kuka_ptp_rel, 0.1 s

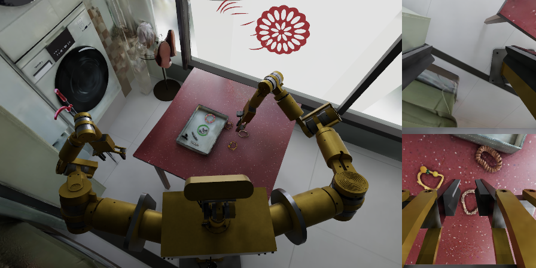R joints -23 68 50 -66 55 106 -34, 513 -191 82, 6 17 -98, 97 -23 2, 22. L joints 35 49 -63 -113 -77 135 -69, 346 485 91, -2 -1 -100, 1 -100 1, 91. Camera -160 41 1217, 49 -1 -87, -4 -100 -1

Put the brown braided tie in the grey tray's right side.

R: PTP_REL {A1 -0.24, A2 -0.51, A3 0.52, A4 -0.77, A5 0.07, A6 1.11, A7 -0.95}
R: GRIP(23.4)
